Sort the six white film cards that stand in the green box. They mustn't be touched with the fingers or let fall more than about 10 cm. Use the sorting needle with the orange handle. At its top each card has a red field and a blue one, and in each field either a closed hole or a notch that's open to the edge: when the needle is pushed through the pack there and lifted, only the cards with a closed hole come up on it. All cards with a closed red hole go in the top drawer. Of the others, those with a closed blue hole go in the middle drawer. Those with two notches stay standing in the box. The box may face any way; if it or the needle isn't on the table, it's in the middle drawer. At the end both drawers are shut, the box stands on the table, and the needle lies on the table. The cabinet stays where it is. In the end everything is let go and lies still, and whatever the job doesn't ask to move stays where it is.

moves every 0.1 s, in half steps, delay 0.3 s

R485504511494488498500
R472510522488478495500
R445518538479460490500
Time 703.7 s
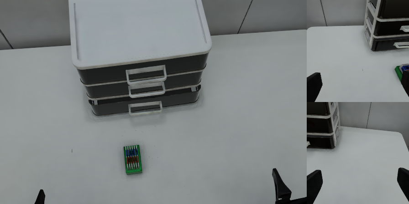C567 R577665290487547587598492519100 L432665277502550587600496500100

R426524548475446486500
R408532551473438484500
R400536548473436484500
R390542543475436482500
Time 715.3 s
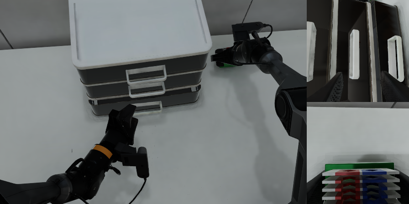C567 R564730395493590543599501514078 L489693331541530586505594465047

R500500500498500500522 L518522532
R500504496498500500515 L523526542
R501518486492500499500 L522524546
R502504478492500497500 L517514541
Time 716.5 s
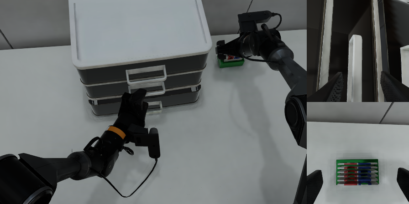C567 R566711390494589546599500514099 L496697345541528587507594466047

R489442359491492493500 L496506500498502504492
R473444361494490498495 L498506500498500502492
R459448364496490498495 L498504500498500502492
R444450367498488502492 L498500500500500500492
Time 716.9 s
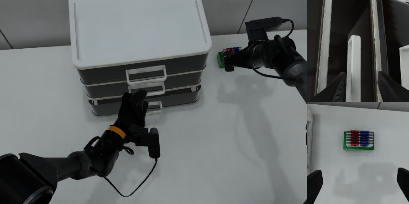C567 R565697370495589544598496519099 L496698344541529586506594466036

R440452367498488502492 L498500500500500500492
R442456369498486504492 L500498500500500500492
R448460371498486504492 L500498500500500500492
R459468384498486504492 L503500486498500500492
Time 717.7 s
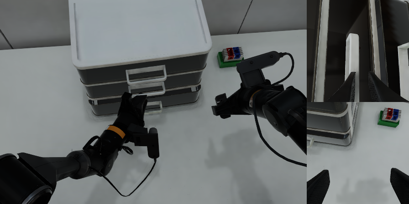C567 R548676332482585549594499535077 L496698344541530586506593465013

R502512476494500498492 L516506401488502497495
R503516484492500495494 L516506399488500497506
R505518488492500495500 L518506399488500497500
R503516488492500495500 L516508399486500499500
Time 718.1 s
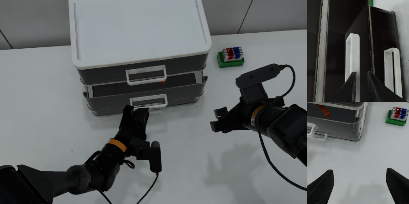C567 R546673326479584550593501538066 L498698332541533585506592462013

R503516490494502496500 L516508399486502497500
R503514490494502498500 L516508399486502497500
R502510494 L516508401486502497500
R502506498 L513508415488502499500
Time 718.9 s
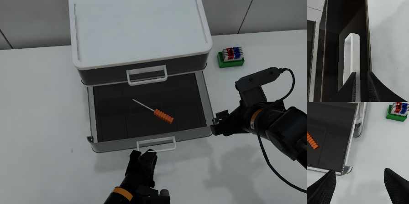C567 R547675324481586548593501537063 L502698303541540582508588453013

L501506490
L501506490
L501506490
L501506492
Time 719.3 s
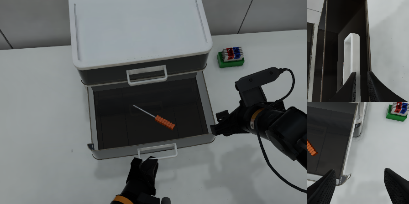C567 R547675324481586547593501537063 L503698301541541582508588452013

L500506494
L500506496
L500506496
L500504496
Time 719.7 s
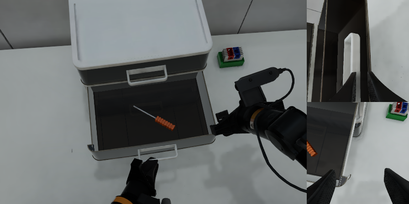C567 R547675324481586547593501537063 L503698300541541581508587452013

L500504496
L500504498
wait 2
R482502499498496500495
R464502497496492500495
R428504494494488500500
R398500492494486500500
R383500487494484498500
R379502486494484498500
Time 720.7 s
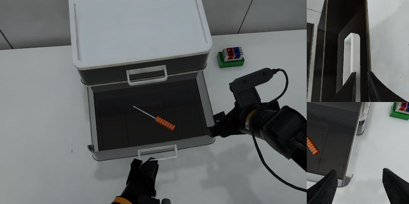C567 R542677323480588544591501541059 L503698300541541581508587452013

R393500485496488498500
R409500487498490498500
R433498491500494498500
R450494494
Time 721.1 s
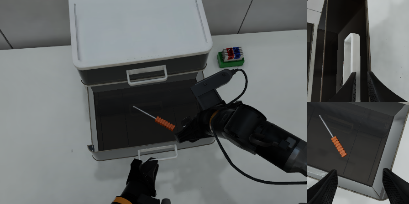C567 R521679320476590537586502550059 L503698300541541581508587452013

R474492500
R488490503
R498488504
R500488504
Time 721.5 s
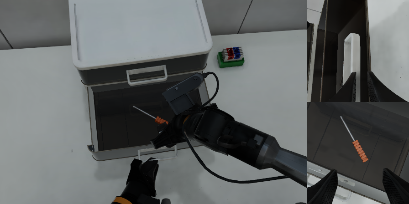C567 R512680318476591535585502553059 L503698300541541581508587452013

R500488506
R500488506
R500490504
R500492502
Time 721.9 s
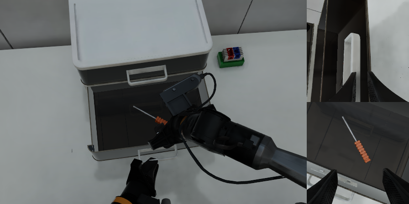C567 R512680318477591535585501553059 L503698300541541581508587452013

R500496500
hold
hold
hold
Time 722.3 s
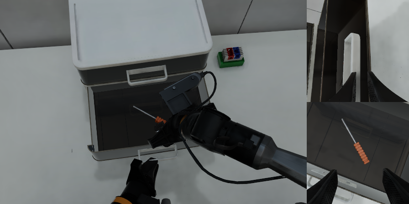C567 R512679319477590536585501553059 L503698300541541581508587452013

R495518510498502500500
R490538521496504498500
R483564533494508498500
R479578540494510498500
R478582544494512500500
R478582544494512500500
R483570537496508500500
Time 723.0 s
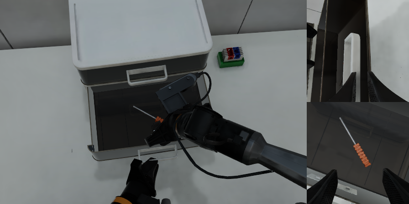C567 R509687322480592534587500550059 L503698300541541581509587452013

R488558529498506500500
R490546521
R493542515
R497530510
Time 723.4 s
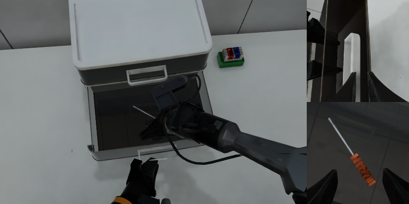C567 R507700327484593532589500546059 L503698300541541581509587452013

R502520506
R506514502
R508514501
R508514501
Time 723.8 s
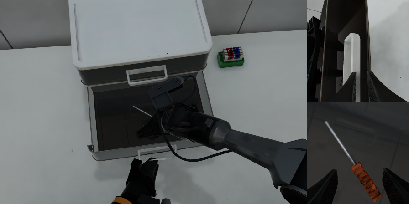C567 R505703329483593533589501545059 L503698300541541581509587452013

R508512501
R506510502
R504506500
hold
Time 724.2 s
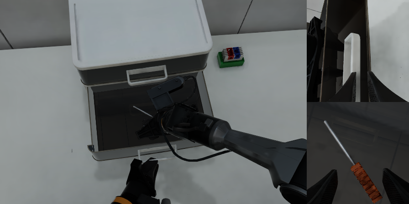C567 R506704329483593533589501545059 L503698300541541581509587452013

hold
hold
hold
R500502500500500500493
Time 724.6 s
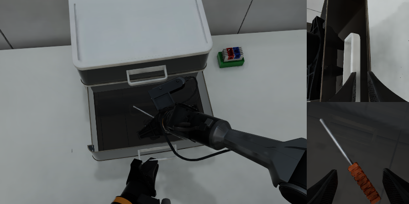C567 R506705329483593532589501545059 L503698300541541581509587452013

R500504500500500502493
R500504500500500500486
R500504500500500500486
R498502500500500500486
R498500500500500500486
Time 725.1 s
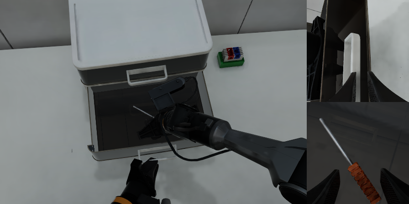C567 R506705329483593532589501545047 L503698300541541581508587452013

R500500500500500500486
R500500500500500500486
R500500500500500500486
R500500500500500500488
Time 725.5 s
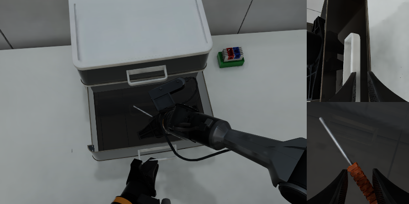C567 R506706329483593532589501545026 L503698300541541581508587452013

R500500500500500500490
R500500500500500500492
R502484496500500500495
R505468492500500500495
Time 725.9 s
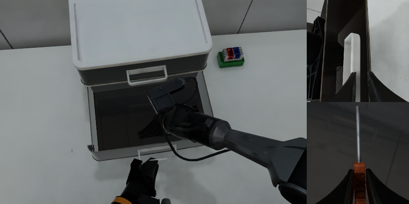C567 R506706329483593532589501545013 L503698300541541581508587452013

R509444483502496500490
R510420475504494502490
R511402469506490506490
R511396463507486507490
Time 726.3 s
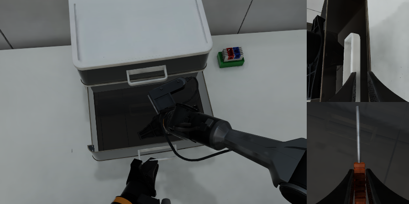C567 R508704328484593532590500545013 L503698300541541581508587452013

R511398463507486507490
R511402463506486504490
R509418469506488504490
R506432472504490504490
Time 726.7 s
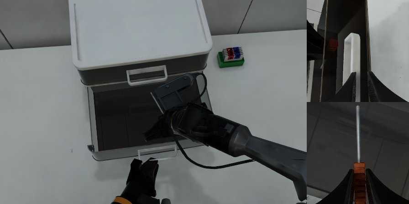C567 R510689324480592535587500550013 L503698300541541581508587452013

R504454480502494504490
R499472488
R497480492
R496482494
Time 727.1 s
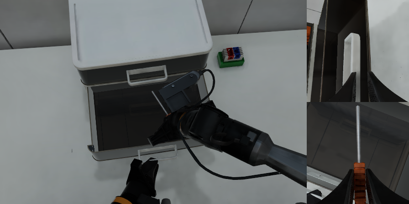C567 R512680320477591536585500553013 L503698300541541581508587452013

R496482494
R494482494
R496486496
R496492496
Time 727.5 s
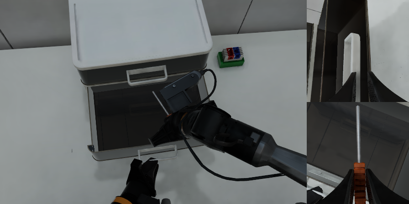C567 R512679320477591536584500554013 L503698300541541581508587452013

R498496498
hold
hold
hold
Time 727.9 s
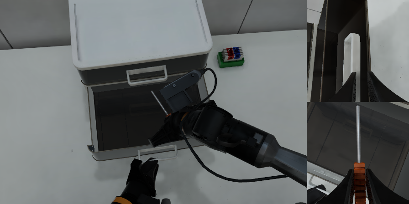C567 R512677319476590536584501554013 L503698300541541581508587452013

hold
R526502498498502498490 L500500500500500500534
R550504498496504496490 L500500500500500500534
R594508508494512494490 L498494504504500498521
R628516524493520491490 L497482510508498497500
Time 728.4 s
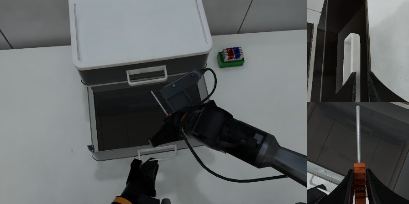C567 R512677319475590536584501555013 L503699299542543580507586450025

R649522542494528494490 L499478510508496495500
R654526552498530494490 L501480510506496494500
R644550558496530494490 L496482496506498496500
R629572563494528494490 L491484481
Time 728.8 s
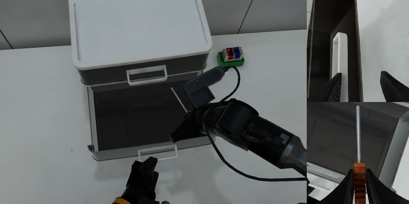C567 R529677322480591536589501546013 L503701299542545579505585448046

R609596573496524498490 L486486469
R594608582496522500490 L481490466
R579624587498520502490 L479482458498500498495
R571630586498518504490 L480474452496502496495
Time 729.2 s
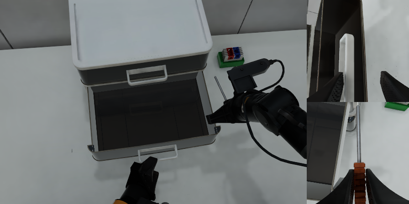C567 R552685332489592537595499530013 L502698297542542580507587451046

R558638577500516506490 L506454472491514483492
R549642570500516506490 L533438495486526473492
R538630551502512506490 L540428527482532468492
R531616539502510504490 L538422547480534470492
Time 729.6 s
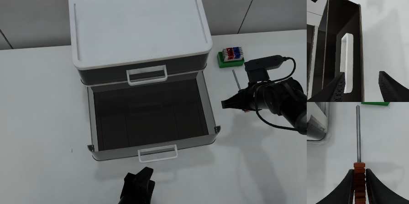C567 R564704347492593537598500520013 L500694290545542579510585449039

R520596520502508502490 L523420568482526480495
R513584507 L506422579483518491500
R508568497 L483438591481506509500
R509556493 L464452599478498520500
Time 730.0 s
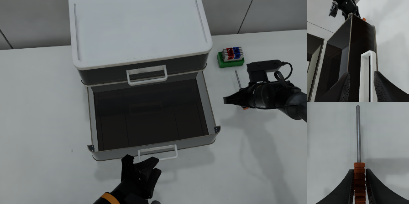C567 R569723355491592538599503515014 L505682299563540567517577439028

R509536493 L466468578480496524500
R509524491 L465478563486488525500
R509518491 L458484571487478535500
R507516489 L449484580491466539500
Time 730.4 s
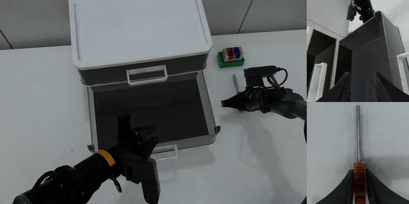C567 R569730356491592539599503514014 L501671316561549563514571431028

R507516489 L445478588495460540500
R509518489496502500520 L455484565498464528500
R507514491496502500520 L466490545498472522500
R504508494498500500514 L480496524499482512500
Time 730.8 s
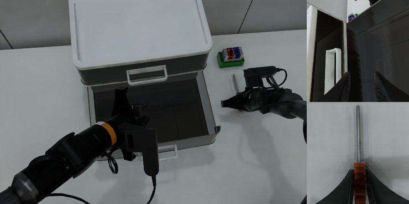C567 R569731355492592539599503514014 L495668327542561567508571430028

R500504498 L493498509500492506500
R500500500508500501500
R500498500518500501500
R500494500532500505500
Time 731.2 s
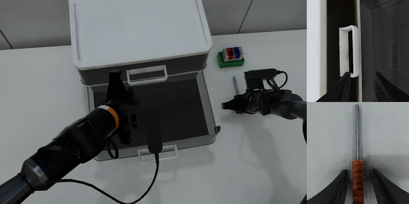C567 R570732354492592538599503514032 L491667333529565571511571430028

R498488502542502505500
R498488502546502506500
R498488502548500506500
R498490504544500504500
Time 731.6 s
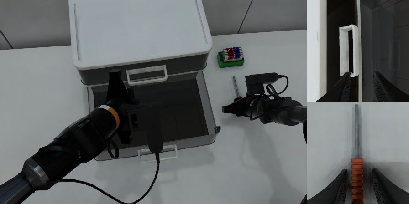C567 R570733354491586550599503513032 L491667333528565571511571430028

R496492502540498503500
R496494504532498503500
R496496504526498502500
R496496504516498501500
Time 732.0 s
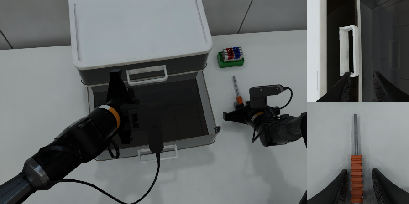C567 R570732353489572569599502513032 L491667333528565571511571430028

R496498502508498501500
R496498502
R494498500
R496500500
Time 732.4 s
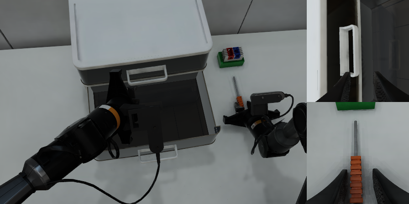C567 R570732353489564576599502513032 L491667333528565571511571430028

R496500500
R496498500
R496500500
hold
hold
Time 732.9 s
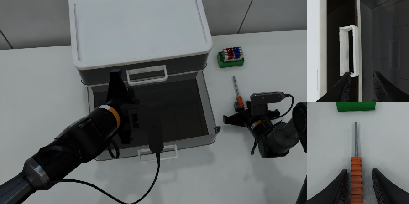C567 R570732353488564576599502513032 L491667333528565571511571430028

R500498500500500500493 L507510519
R500496500500500500493 L515520537
R500498500500500500486 L520528548
R500498500500500500486 L522530552
R500496500500500500488 L519526544
R500496500500500500491 L513522533
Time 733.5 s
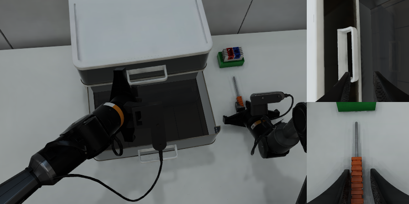C567 R570732353488564576599502513021 L493670336527566570510570429028

R500498500500500500491 L512522527
R500498500500500500495 L510522527
R500498500500500500495 L509516519
R500498500500500500495 L503510512
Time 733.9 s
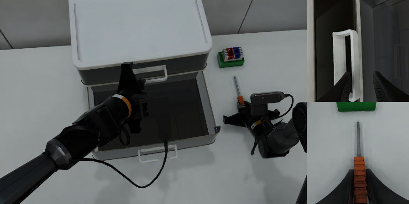C567 R570732353488564576599502514014 L496675342527566570510570430028

R500482500 L500504506500500498495
R500466500 L498502504500500498495
R494452502506500498490 L498502502500500500492
R490446501512500499490 L498504502500500500492
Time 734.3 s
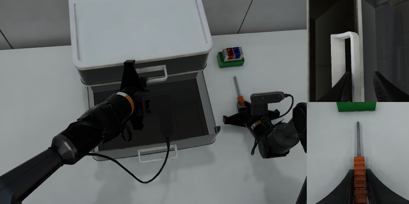C567 R570731353488564576599502514014 L497677344528565571510571430026

R488456501514500499490 L498506500500500500492
R492464503516502499490 L498508498498500500492
R496478506512504501490 L498508496498500500493
R500484506510504501490 L498510496498500502495
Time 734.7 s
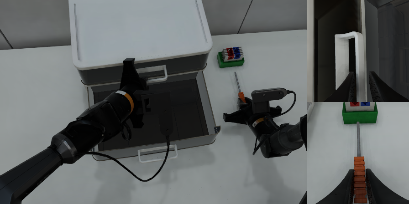C567 R568723353487560579599501515014 L497676345528564571511572431016

R502490506506502500490 L501510482498500502495
R502492506 L503510468498500502495
R502494506 L507510442496500502506
R502494506 L510510425
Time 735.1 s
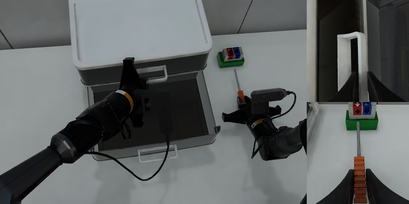C567 R568721353488557581599500515014 L497676345528564572511572432013

R502494506 L511512411
R502496504 L512512405
L512512405
L513510407
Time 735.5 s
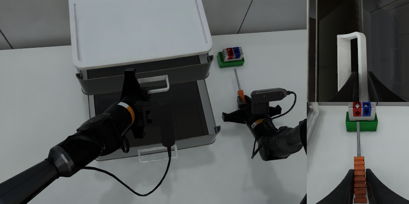C567 R568721354488556582599500514014 L498676335529564571511572431013

L510510421
L509510435
L505510460
L502510478
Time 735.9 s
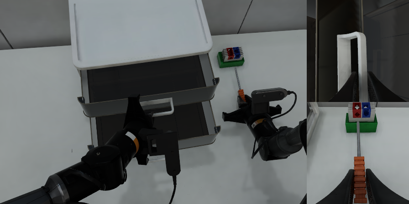C567 R568721354488556582599500514014 L501676320529564571511572431013

L501508490
L501508492
L500508494
L500508494
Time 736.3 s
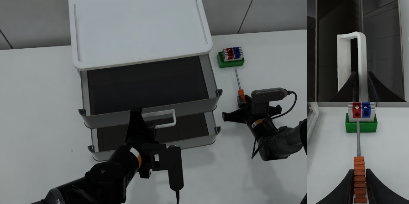C567 R568721354488556582599500514014 L501676316528564571511572431013

L500506494
L500506496
L500506498
L500504498
L498504498
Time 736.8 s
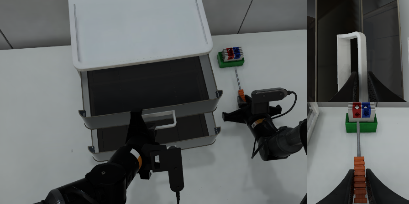C567 R568721354488556582599500514014 L501676315528564571511572431012

L500504498
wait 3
R497500514494500500490
R496502528488500499490
R493504536484500499490
R493508534484500499490
R496508530488500499490
R496508530492500499490
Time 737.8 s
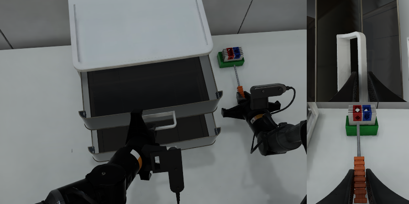C567 R567720358488558580599501515014 L501676315528564571511572431012

R499508516
R502514504494502498490
R502516494494502498490
R502516494494500500490
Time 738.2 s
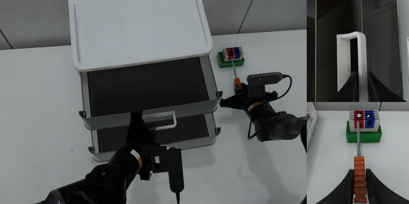C567 R565719364488560579599501515014 L501676315528564571511572431012

R502514494494500500490
R500514494494500500490
R498512494
R498508496
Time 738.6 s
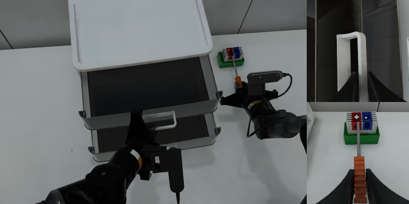C567 R566720364489561579599500514014 L501676315528564571511572431012

hold
hold
hold
hold
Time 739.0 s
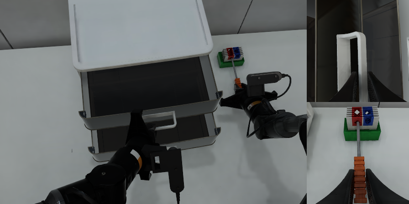C567 R566721363489562577599500514014 L501676315528564571511572431012

R500502500
R498502502
R498502504
R497500508
R497500512
R495498514
R495498516
